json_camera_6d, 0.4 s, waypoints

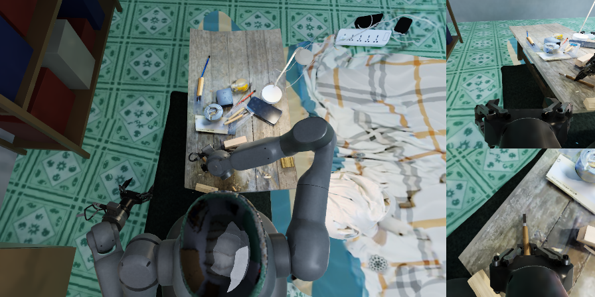R -74 71 1290, -21 5 98, 80 -57 21, 11. L -339 139 1161, 21 -53 82, 97 23 -10, 97. Camera 1255, 0 -33 -95
{"right": {"position": [-0.074, 0.071, 1.290], "rotation": [-0.566, -0.821, -0.079, 0.796, -0.569, 0.206], "gripper": 0.011}, "left": {"position": [-0.339, 0.139, 1.161], "rotation": [0.139, -0.812, -0.567, 0.967, 0.233, -0.098], "gripper": 0.097}}

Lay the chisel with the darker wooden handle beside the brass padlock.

{"right": {"position": [-0.074, 0.065, 1.276], "rotation": [-0.566, -0.821, -0.077, 0.797, -0.568, 0.206], "gripper": 0.000}, "left": {"position": [-0.339, 0.139, 1.161], "rotation": [0.139, -0.812, -0.567, 0.967, 0.233, -0.098], "gripper": 0.097}}
